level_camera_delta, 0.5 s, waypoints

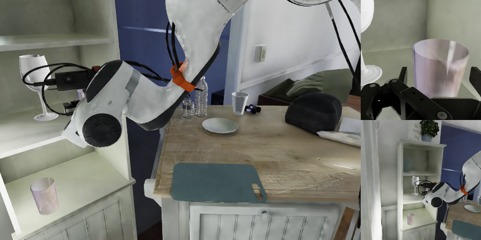R -279 247 709, -40 14 91, 91 -1 40, 85. Camera 496, 0 40 92, 100 0 0

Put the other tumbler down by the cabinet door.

R496503501500499500438
